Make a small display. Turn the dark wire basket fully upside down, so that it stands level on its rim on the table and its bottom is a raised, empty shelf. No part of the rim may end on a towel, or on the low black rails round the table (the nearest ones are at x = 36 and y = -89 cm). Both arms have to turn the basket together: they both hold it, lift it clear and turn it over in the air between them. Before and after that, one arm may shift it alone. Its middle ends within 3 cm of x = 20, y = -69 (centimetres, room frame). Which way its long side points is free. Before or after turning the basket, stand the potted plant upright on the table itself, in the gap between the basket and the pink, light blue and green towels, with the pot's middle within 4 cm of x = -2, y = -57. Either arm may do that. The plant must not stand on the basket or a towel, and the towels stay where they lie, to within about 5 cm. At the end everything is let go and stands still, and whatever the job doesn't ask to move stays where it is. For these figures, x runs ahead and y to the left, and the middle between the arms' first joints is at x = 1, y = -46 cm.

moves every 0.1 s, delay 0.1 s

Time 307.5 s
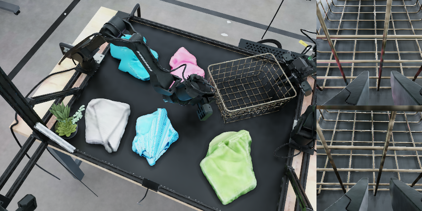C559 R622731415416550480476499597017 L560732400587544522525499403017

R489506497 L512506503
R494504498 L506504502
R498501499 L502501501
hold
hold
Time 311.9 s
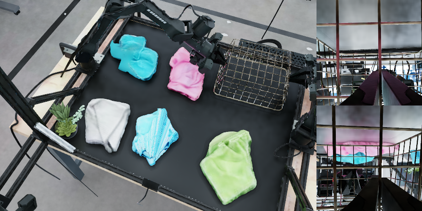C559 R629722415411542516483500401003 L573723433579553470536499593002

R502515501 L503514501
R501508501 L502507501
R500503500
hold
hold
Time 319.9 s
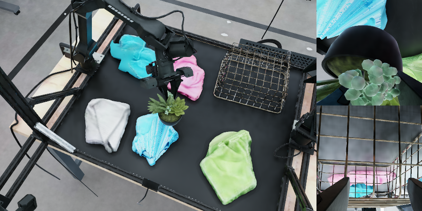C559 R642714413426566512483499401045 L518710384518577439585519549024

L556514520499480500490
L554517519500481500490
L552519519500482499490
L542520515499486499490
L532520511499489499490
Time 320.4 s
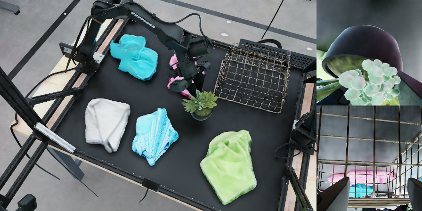C559 R642714413426566512483499401045 L544721394536577447565519573024

L520518507499493500490
L513516504500496500490
L507513502
L504510501
L501504500
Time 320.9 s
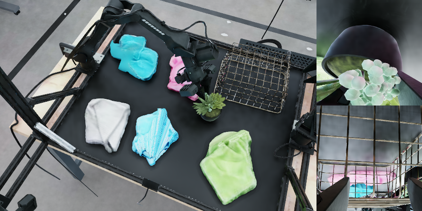C559 R642714413426566512483499401045 L549729396539577450560519578024

hold
hold
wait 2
L501499500499499499524
L500499500499499499524
L500499500500500500521
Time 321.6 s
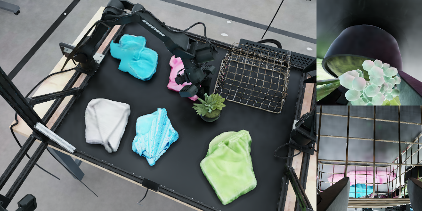C559 R642714413426566512483499401045 L550729396541576450560519578042

L500501500500500500505
L500502500
hold
hold
L496493505
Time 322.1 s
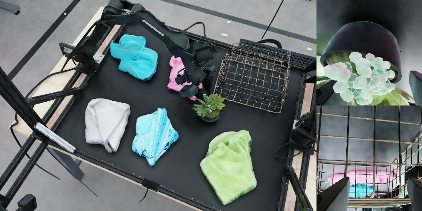C559 R642714413426566512483499401045 L550729396541576450560520578047

L492485510
L488480515
L485477516
L479476519
L474476522501500500500
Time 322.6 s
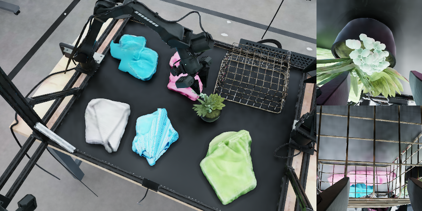C559 R642714413426566512483499401045 L543719403541576449559520578047

L476481519
L480485516
L489492508
L497497503
hold
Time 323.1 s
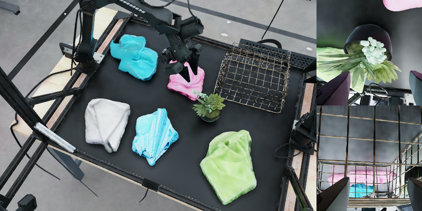C559 R642714413426566512483499401045 L535712409541576450560519578047

hold
hold
hold
hold
hold
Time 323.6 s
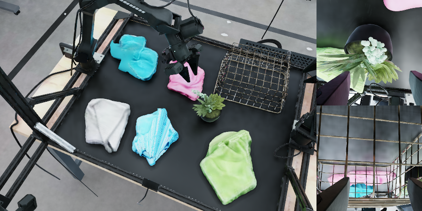C559 R642714413426566512483499401045 L535712409541576450560519578047

hold
hold
hold
hold
hold
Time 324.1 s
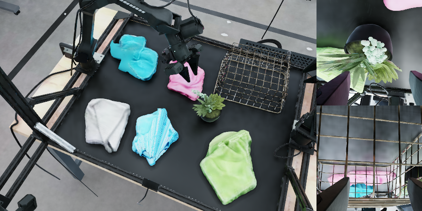C559 R642714413426566512483499401045 L535712409541576450560519578047

hold
hold
hold
hold
hold
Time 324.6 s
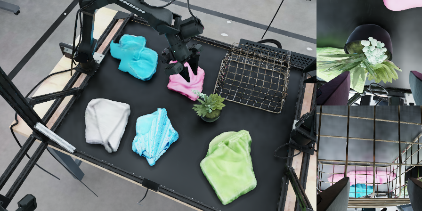C559 R642714413426566512483499401045 L535712409541576450560519578047

done
